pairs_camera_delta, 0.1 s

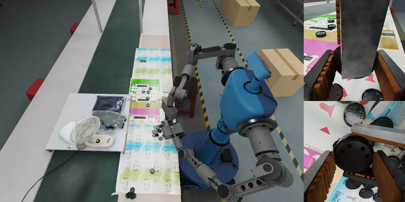R 114 125 1238, -5 64 77, 44 70 -56, 28. L 119 141 1247, -25 -67 70, 97 -20 16, 29. Camera 1124, 0 -63 -78

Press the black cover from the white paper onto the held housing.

R: position x=+1 y=+0 z=+2 rotation rx=+0.1 ry=+0.5 rz=+0.0 grip=-2 | L: position x=+2 y=-6 z=-2 rotation rx=+0.8 ry=+0.4 rz=+0.2 grip=-10
